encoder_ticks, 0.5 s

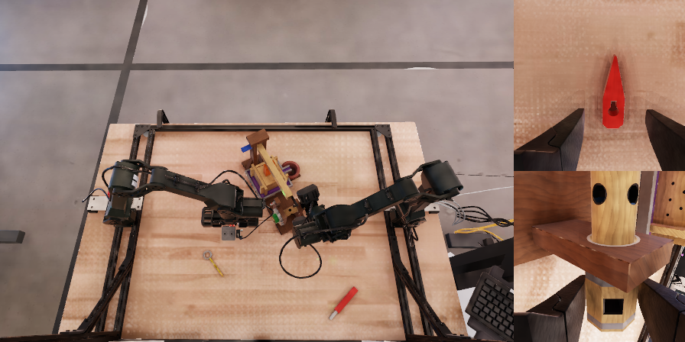R joints 16 100 53 -37 44 -14, 37 -142 78, 65 27 -71, 63 34 70, 32. L joints -2 117 75 -50 1 88, -12 101 25, -1 0 -100, 0 100 0, 41. Camera -298 5 1043, 43 1 -90, 1 -100 -1
2230,3186,2652,1626,2550,1892,32,2031,3378,2907,1483,2054,3051,41

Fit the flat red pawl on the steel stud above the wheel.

2230,3186,2652,1626,2550,1892,19,2030,3388,2896,1503,2051,3046,3
